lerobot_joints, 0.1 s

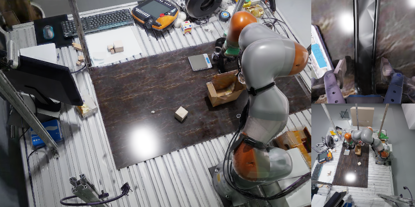R joints -19 53 -1 -70 1 49 0, 657 -235 25, 12 -4 -99, -32 -95 0, 58. Camera -88 536 1349, 40 -20 -89, -32 -94 7
{"j1.pos": -19.0, "j2.pos": 52.9, "j3.pos": -1.3, "j4.pos": -70.5, "j5.pos": 1.1, "j6.pos": 49.5, "j7.pos": 0.0, "grip.pos": 74}

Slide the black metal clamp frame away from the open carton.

{"j1.pos": -19.0, "j2.pos": 53.2, "j3.pos": -1.3, "j4.pos": -70.3, "j5.pos": 1.0, "j6.pos": 49.2, "j7.pos": -0.1, "grip.pos": 73}
